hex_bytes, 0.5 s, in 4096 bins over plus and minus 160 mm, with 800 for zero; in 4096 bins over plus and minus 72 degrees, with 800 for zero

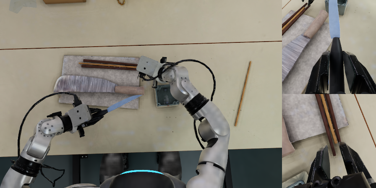R 29 805 231, -47 81 34, 8 -34 94, 18. L -134 755 70, 76 58 30, 37 -1 -93, 20. Camera 850, 0 98 18, 100 0 0

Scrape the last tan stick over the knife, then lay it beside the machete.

6247123F36F38019BAC09800800800800800800FFF
